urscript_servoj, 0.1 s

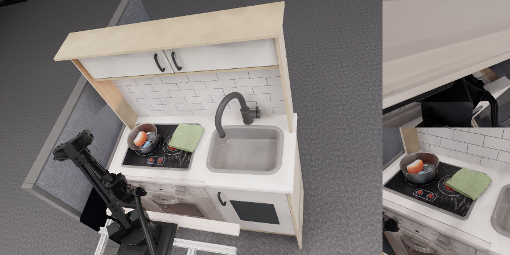R joints 41 33 66 -179 43 45, 174 150 -58, 46 38 -80, -3 91 41, 42. Camera -183 -507 896, 51 41 -76, 25 -91 -32
servoj([0.7200, 0.5717, 1.1485, -3.1267, 0.7567, 0.7885])
rq_move(49)

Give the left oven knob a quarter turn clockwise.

rq_move(0)
